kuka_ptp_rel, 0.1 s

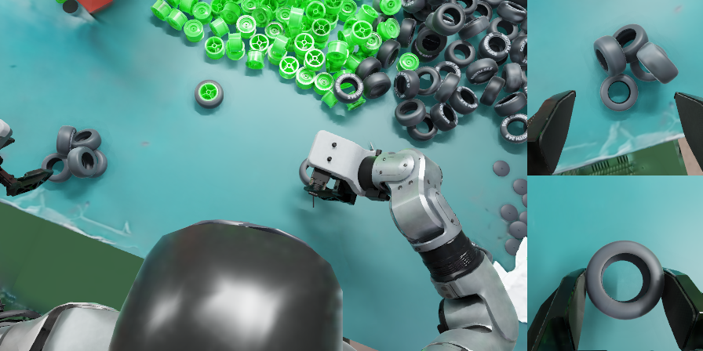R joints -41 -38 30 -14 4 46 63, 255 -50 61, 8 62 -78, 98 -18 -4, 47. L joints 16 63 43 -1 -14 40 -72, 188 369 105, 49 -26 -84, -46 -89 0, 73. Camera 96 2 722, 21 4 -98, 19 -98 0

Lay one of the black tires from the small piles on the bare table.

R: PTP_REL {A1 -0.65, A2 1.01, A3 0.62, A4 1.61, A5 -0.26, A6 -1.07, A7 -0.16}
R: GRIP(36.9)
L: GRIP(72.8)
